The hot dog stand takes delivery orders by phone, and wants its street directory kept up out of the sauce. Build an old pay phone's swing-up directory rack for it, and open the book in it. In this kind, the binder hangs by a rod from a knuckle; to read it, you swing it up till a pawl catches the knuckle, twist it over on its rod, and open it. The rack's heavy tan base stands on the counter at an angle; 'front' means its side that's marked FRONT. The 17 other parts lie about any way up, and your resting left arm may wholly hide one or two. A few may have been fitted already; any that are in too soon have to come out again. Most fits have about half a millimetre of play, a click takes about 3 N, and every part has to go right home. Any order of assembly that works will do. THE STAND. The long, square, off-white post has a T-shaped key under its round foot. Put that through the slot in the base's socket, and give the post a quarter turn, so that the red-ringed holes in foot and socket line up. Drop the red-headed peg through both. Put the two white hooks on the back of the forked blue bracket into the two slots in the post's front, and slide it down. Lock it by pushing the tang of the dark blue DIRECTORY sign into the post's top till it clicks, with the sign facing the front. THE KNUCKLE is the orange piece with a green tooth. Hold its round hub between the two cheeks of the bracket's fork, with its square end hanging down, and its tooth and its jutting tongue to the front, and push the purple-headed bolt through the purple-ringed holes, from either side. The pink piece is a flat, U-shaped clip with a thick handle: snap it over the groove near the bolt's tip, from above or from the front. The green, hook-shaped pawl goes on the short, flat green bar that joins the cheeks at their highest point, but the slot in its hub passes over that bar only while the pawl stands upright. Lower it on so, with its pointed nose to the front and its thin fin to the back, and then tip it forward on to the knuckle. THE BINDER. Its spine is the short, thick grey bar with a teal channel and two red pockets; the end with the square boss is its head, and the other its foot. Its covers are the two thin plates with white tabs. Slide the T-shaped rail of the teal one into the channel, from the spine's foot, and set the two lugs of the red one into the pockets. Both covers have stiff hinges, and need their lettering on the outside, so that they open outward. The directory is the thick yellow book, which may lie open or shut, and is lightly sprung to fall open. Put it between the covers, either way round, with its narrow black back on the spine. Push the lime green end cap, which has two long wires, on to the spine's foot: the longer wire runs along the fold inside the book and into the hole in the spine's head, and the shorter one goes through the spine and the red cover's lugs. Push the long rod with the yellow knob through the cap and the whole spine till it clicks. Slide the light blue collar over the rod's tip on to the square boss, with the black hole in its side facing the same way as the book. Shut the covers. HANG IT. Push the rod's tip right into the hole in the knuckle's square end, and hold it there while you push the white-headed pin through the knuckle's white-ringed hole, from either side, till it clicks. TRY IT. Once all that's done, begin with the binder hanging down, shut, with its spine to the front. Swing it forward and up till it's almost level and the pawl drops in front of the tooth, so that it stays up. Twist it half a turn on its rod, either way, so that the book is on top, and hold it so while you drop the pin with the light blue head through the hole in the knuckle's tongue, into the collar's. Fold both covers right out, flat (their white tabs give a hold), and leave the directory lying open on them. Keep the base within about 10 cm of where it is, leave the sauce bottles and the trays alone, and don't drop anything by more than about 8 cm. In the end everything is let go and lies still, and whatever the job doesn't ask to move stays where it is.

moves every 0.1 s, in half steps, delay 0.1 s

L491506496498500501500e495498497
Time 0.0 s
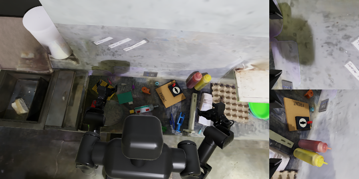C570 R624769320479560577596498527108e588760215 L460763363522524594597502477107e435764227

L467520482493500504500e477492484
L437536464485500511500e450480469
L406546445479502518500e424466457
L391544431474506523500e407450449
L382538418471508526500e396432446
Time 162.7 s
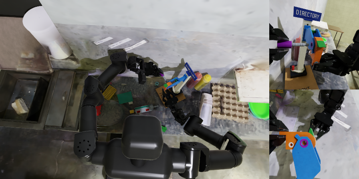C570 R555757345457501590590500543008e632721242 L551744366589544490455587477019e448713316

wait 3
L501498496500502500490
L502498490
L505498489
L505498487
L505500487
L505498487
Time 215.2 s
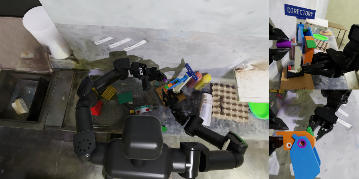C570 R555756344458504591591500542015e633719241 L555743357588547495453586479019e438716314

L507502489
L507502489
L507502489
L506502491
L506500491
L506500491
L506502491
L506502491
L506502491
L506500491
L506500491
L506502491
L502500492500498500490
L499500496502492500490
L497500497502490500490
L494500499502490500490
L497500497500494500490
L499500494
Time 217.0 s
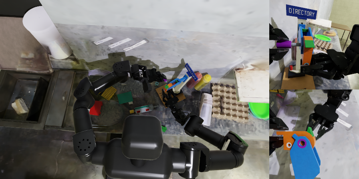C570 R555756344458504591591500542015e633719241 L555743356588547502454586477019e434717313

L502500492
L504500491
L501500494
hold
hold
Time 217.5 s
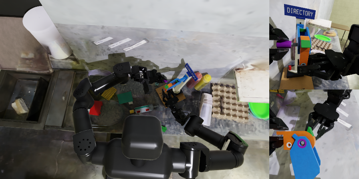C570 R555756344458504591591500542015e633719241 L555743354588547502455586477019e433718313

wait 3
L501500496
L504500491
L507500487
L508500483
L511500482
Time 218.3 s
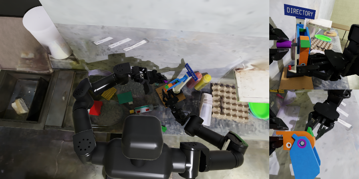C570 R555756344458504591591500542015e633719241 L556743354588547503455586476019e433718312

L513500479
L510502486
L506502493
L505502497
L505500497
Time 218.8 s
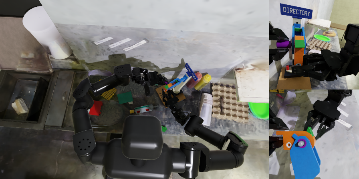C570 R555756344458504591591500542015e633719241 L557743351588547502455586477019e433718312

L502500499
L502502499
L502502499
L502500499
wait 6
L503500497
L505500495
L503500495
L503502495
L503502497
L503502497
L503502497
L503502497
L503502497
L503502497
L503502497
L503502497
L503502497
L503502497
L503502497
L503502497
L503502497
R498500500500500500505 L503502497500500500514
R498500500500500500505 L503502497500500500512
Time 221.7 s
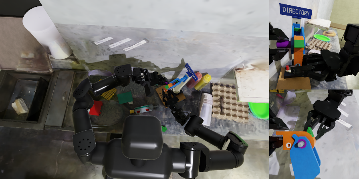C570 R555756344458504591591500542016e633719241 L557743351588547503455586477019e433718312

L503500497500500500510
L500496502
L500496502
L499496504
L499498504
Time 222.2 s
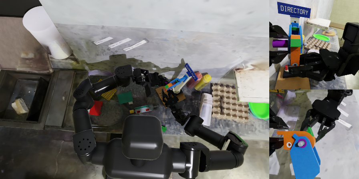C570 R555756344458504591591500542019e633719241 L558743350588547502454586477029e433719312

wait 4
R507500489 L489494502
R511498478 L479490501
R515502473 L470488503
R509502480 L474492504
R509502480 L477492503
R512500474 L473492502
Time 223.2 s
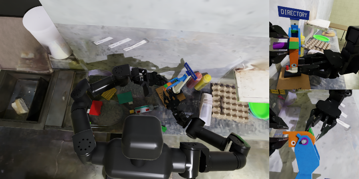C570 R557756340458503591591500542019e634716239 L555741349588547502455586477029e430718312

R515502471 L468490505
R511504480 L476492505
R508504485 L477506501500496498500
R505502487 L474518496499494498500
R507500487 L470526495497492497500
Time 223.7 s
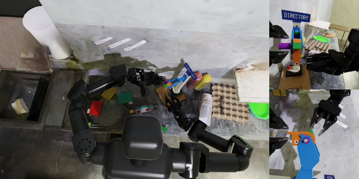C570 R560756335458503591591500542019e636713237 L550739349589546503456587477029e425717310

R507500487 L471526493497492497500
R507502487 L471526493497492497500
R505502487 L473526493497490497500
R507500487 L471526493497490497500
R507500489 L473524492497492497500
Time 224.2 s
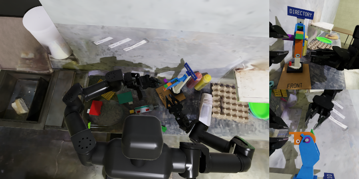C570 R561756332458503591591500542019e636711236 L545744347590543509461588472029e418721305

R504502493 L473524493497492497500
R501502496 L473524493497492497500
L471526493497492497500
L471524491497492497500
L471526491497492497500
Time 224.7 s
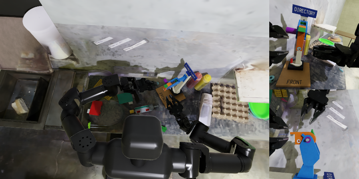C570 R562756331458504591591500542019e636710235 L540749345591539514467589468029e412724301

L471526491497492497500
L471526493497492497500
L473526492497492497500
L475526492497492497500
L477524492496494499500
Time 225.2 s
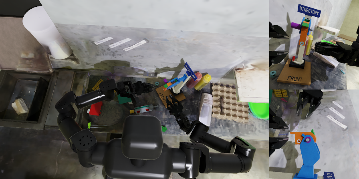C570 R562756331458504591591500542019e636710235 L535753343592535519473589464029e407725296

L477522494496494499500
L479518495498494500500
L481520493498496500500
L483516494496496499500
L482518496
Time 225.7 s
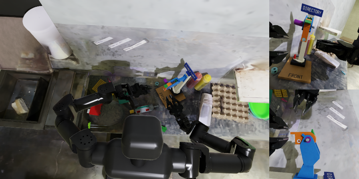C570 R562756331458504591591500542019e636710235 L531756342592534522476589462029e404726292

L484516496498496500500
L484514496
L484514496498496500500
L484512498
L484514496
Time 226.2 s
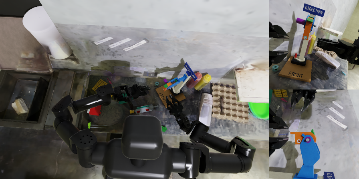C570 R562756331458504591591500542019e636710235 L529758341592532524479589460029e402727290

L486514497498496500500
L486514497
L485514494
L484512496498496501500
L486512497
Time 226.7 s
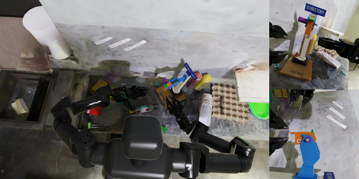C570 R562756331458504591591500542019e636710235 L528760340591532526481589459029e401727289

L486514497498496500500
L486512497
L488512497
L492506500
L492506500
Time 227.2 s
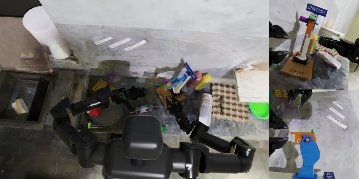C570 R562756331458504591591500542019e636710235 L526761340591531527482589458029e400727287

L492506500
L492506500
L496506499
L498504500
hold
L501498504499498498500e500502500
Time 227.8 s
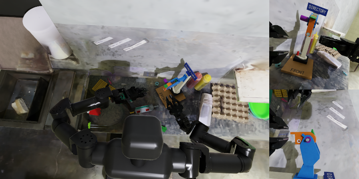C570 R562756331458504591591500542019e636710235 L526761340591532527482589458029e400727287

L505488512497494489500e506508499
L512476526493490480500e512516501
L520464538489484469500e520526501
L525452549486478457500e528534503
L518452564481472452500e535540500
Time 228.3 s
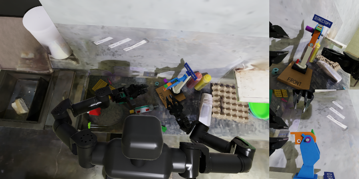C570 R562756331458504591591500542019e636710235 L527756347592517535502588452029e402731286

L503454581478464447500e538546495
L483462595475456442500e542550489
L459480603471448442500e545554486
L435502608468442443500e546554480
L411528604466438445500e549554477
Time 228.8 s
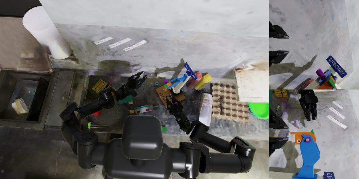C570 R562756331458504591591500542019e636710235 L520747371571487569562560449029e411741284

L391562595464432446500e550554471
L375592575460428451500e551552467
L369622547455428454500e550548463
L368640518456428461500e548544462
L375654488454430468500e547540460
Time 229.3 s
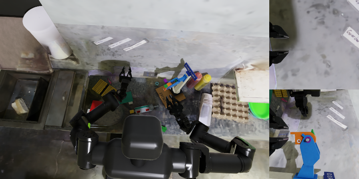C570 R562756331458504591591500542019e636710235 L487768390508499600599511493029e422753276

L392654464455436473500e544534461
L408646445458444478500e539528464
L426630433461452482500e535524467
L446606434468460488500e529518472
L468578445476470490500e525514481
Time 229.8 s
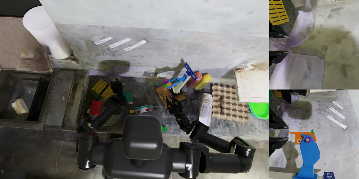C570 R562756331458504591591500542019e636710235 L459804379460537584590500543029e430760268

L488546466485484492500e517508488
L501518488495494495500e510504494
L509506496
L513502499
L513502499
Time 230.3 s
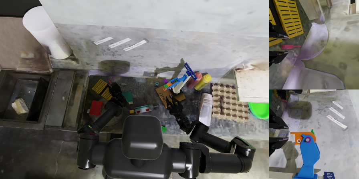C570 R562756331458504591591500542019e636710235 L455812373453545576585501552029e432762265

L513502499
L513500499
L508500500
L504500499
hold
hold
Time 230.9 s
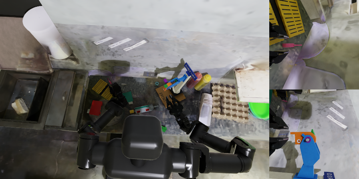C570 R562756331458504591591500542019e636710235 L456812373453546576585500552029e433762266

hold
L494508515500496500500
L487516530500494500500
L484514533
L481510526
L482510522
L482510522
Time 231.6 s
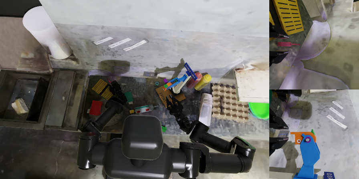C570 R562756331458504591591500542019e636710235 L454816378452546575584500554029e437761269

L490506514500498500470
L497502505500498500470e497494512
L500500502500500500481e494496509
L493498502499502504489
L483498502499500504489
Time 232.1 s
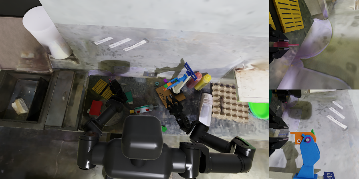C570 R562756331458504591591500542019e636710235 L454817381452547574584499555012e438761272

L485498503501500502489
L489464502
L494430501
L499410504
L501410502
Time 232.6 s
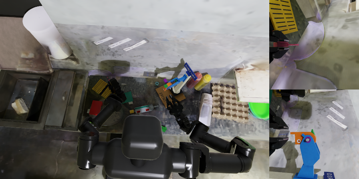C570 R562756331458504591591500542019e636710235 L452808381451546574584500555012e433760271

L500446502
L499480504
hold
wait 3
L508490502500502500490e497498503
L538462505501510494490e490494508
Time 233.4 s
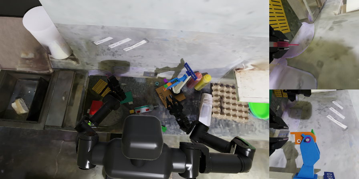C570 R562756331458504591591500542019e636710235 L453799381452546575584500555012e428758272

L575424506505524489490e479488511
L605392499508534485490e470482515
L624376480508542485490e467478519
L634368458508550485490e465474518
L627372436507550489490e463474516
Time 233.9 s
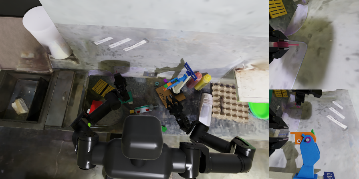C570 R562756331458504591591500542019e636710235 L476778378478548585595489530012e422754275

L608390425508546494490e468476515
L585414428507538496490e475480510
L549448450503524497490e484488506
L519478480502510499490e493496502
L503494497
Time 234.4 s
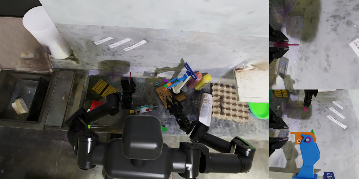C570 R562756331458504591591500542019e636710235 L497757363509545589599484499012e416750278

hold
hold
hold
L511492498500504500490e500496508
L543474492500518500490e502486525
L585452481502536499490e505472547
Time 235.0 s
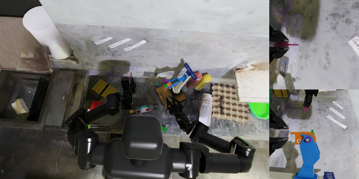C570 R562756331458504591591500542019e636710235 L499756362512545588599484495012e416748280

L614432464506550499490e507456565
L627428442507558504490e508442576
L626430421506566510490e509428580
L612440403505568514490e508418578
L585454395506564518490e506414569
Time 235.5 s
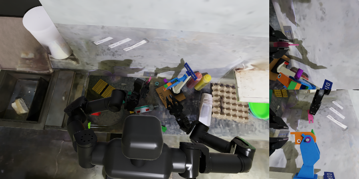C570 R562756331458504591591500542019e636710235 L528742347552545572584487448012e418736295

L558476395503556521490e505414557
L535488408503548521490e504422544
L517496430502536517490e501438531
L504500460502520511490e500460516
L499500485501506504490e501482506
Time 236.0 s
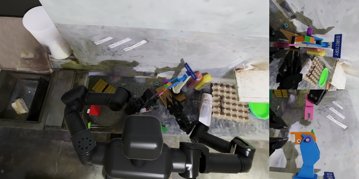C570 R562756331458504591591500542019e636710235 L540738324570555546556498417012e419718307

hold
hold
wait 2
L517498514501506502490e514488512
L544500539500514508490e541468528
L553496546500516508490e552464533
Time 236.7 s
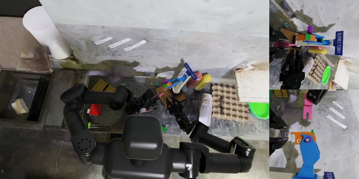C570 R562756331458504591591500542019e636710235 L541739325570557543552499415012e419715308

L531492526501508504490e530480520
L513496505
L510498494
L508498494
L508498494
